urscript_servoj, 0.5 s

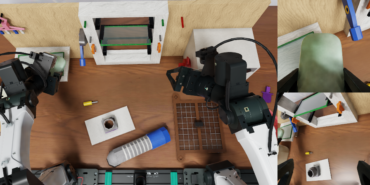R joints 14 61 62 -42 -21 29, 289 -117 280, 58 51 -63, 11 -82 -57, 81. L joints 20 74 47 -21 23 31, 350 302 176, 73 -16 -67, -31 -94 -11, 54. Camera 13 8 914, 33 0 -94, 0 -100 0
servoj([0.2506, 1.0708, 1.0736, -0.7324, -0.3658, 0.5021]) # right
rq_move(28) # right
servoj([0.3447, 1.2851, 0.8272, -0.3613, 0.3971, 0.5412]) # left
rq_move(105) # left

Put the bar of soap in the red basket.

servoj([0.3686, 1.5302, 1.4066, -0.9394, -0.3865, 1.4675]) # right
rq_move(27) # right
servoj([-0.2117, 1.1738, 0.7306, -0.3037, 0.1671, 0.5695]) # left
rq_move(134) # left
